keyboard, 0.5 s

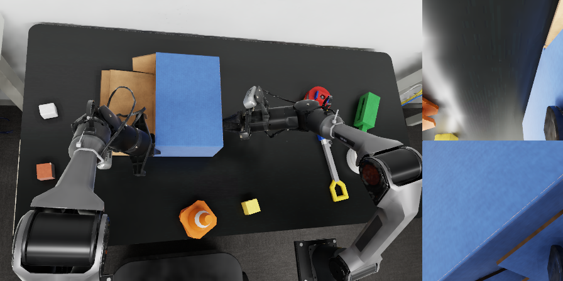R 227 773 250, -84 54 -2, 36 60 72, 0. L 54 777 171, 54 84 0, -2 1 100, 3. Camera 850, 24 94 25, 97 -25 0

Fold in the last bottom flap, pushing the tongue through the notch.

R> a22 s6 L> a1 x3
